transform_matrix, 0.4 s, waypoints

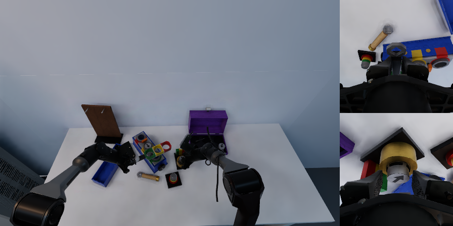R 381 -133 58, 30 47 -83, -85 53 -1, 45. L 331 123 136, 22 -45 -87, 90 44 0, 18. Camera -60 -53 916, 67 -2 -74, -3 -100 0
right matrix: -0.435 -0.848 0.303 0.381 -0.704 0.530 0.473 -0.133 -0.562 -0.007 -0.827 0.058; gripper: 0.045
left matrix: -0.382 0.898 0.219 0.331 0.779 0.441 -0.446 0.123 -0.497 0.000 -0.868 0.136; gripper: 0.018

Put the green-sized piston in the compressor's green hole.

right matrix: -0.437 -0.847 0.302 0.381 -0.703 0.531 0.473 -0.133 -0.561 -0.006 -0.828 0.058; gripper: 0.024
left matrix: -0.382 0.898 0.219 0.331 0.779 0.441 -0.446 0.123 -0.497 0.000 -0.868 0.135; gripper: 0.000
